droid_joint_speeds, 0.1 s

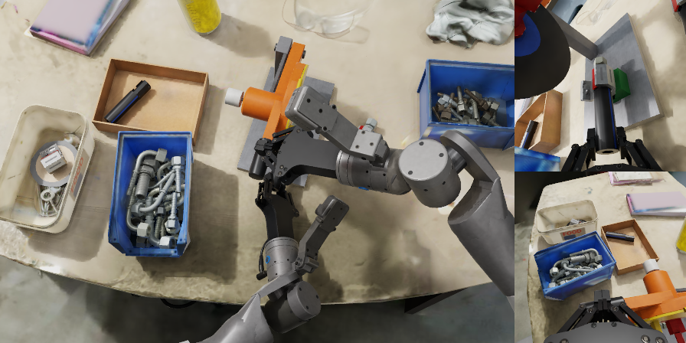R joints 42 43 -41 -111 48 49 27, 447 4 290, 34 80 -49, 92 -40 -1, 0. L joints -16 2 63 -78 -8 44 54, 479 -23 43, 94 7 -34, -20 -69 -69, 25. Camera 118 9 1100, 34 0 -94, 0 -100 0

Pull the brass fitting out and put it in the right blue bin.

[-0.06, 1.04, 0.02, 0.06, -0.37, -1.70, 1.34, 0.45, 0.08, 0.28, 0.08, -0.44, 0.03, 0.05, -0.03, 1.00]
